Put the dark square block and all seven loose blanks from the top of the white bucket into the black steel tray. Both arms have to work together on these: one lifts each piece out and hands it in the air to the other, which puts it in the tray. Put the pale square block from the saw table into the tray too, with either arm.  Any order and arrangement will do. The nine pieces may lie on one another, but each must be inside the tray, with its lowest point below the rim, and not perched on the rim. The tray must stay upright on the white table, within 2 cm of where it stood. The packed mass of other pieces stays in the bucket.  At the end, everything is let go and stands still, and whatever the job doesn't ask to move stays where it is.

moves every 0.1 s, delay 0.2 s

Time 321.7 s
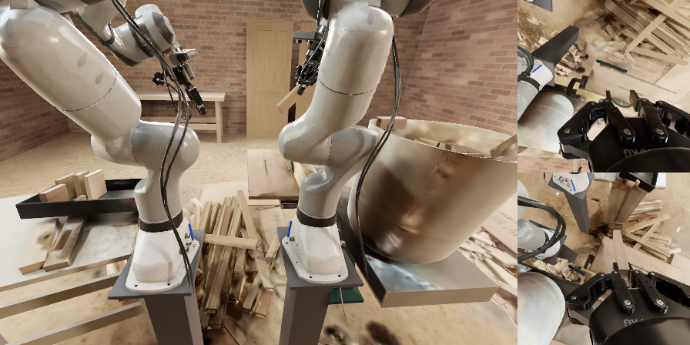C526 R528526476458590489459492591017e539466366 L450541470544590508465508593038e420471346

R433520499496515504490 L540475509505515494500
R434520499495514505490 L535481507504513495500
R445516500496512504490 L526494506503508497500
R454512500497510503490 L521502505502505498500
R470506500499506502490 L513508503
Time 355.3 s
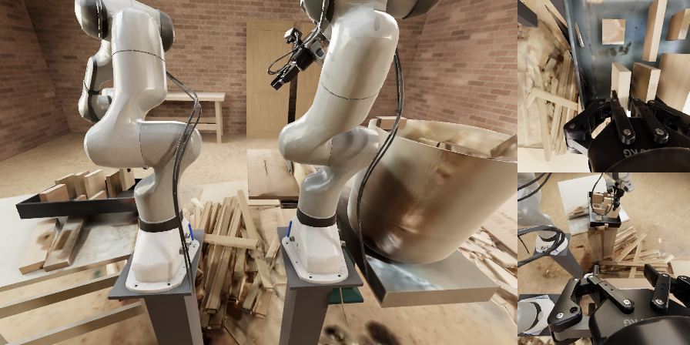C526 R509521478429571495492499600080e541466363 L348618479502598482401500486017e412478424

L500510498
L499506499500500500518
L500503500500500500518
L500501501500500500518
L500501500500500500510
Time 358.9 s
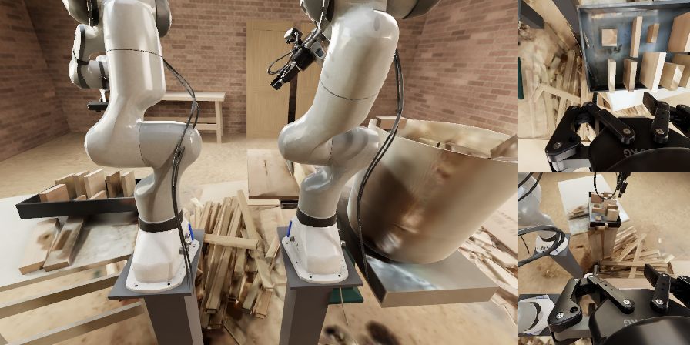C526 R509521478429571495492499600080e541466363 L347586485502598483401500486080e415471412

done
